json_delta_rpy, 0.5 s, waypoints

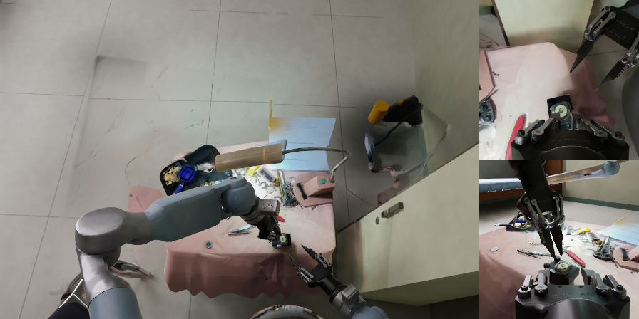R 378 -124 75, 74 58 -34, 61 -79 0, 50. L 424 -70 69, -10 -46 -88, -98 21 0, 17. Camera 50 53 1289, 47 1 -88, 3 -100 1

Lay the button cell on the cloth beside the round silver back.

{"right": {"position": {"x": -0.1, "y": 0.1, "z": 0.0}, "grip": 0.47}, "left": {"position": {"x": 2.7, "y": -12.7, "z": -4.7}, "rotation": {"roll": -0.1, "pitch": 0.0, "yaw": 0.2}, "grip": 0.15}}
